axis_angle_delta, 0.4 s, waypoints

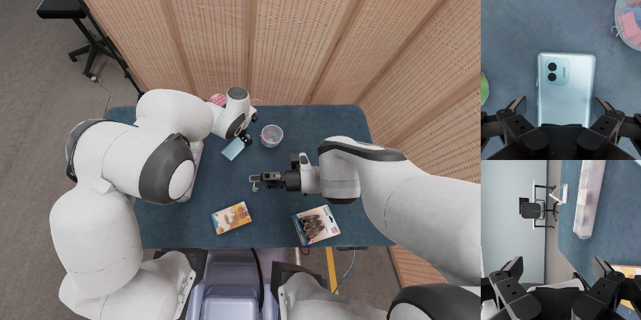R 341 -15 205, -11 96 -25, 8 -25 -97, 85. L 598 80 24, 0 0 -100, -53 -85 0, 85. Camera 149 0 854, 38 6 -92, 15 -99 -1

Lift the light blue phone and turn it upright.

right position: 0.0 0.1 0.0; rotation: -0.10 -0.20 0.97 0.4; gripper: 8.5
left position: -0.3 -0.5 0.0; rotation: -0.52 0.32 -0.79 1.0
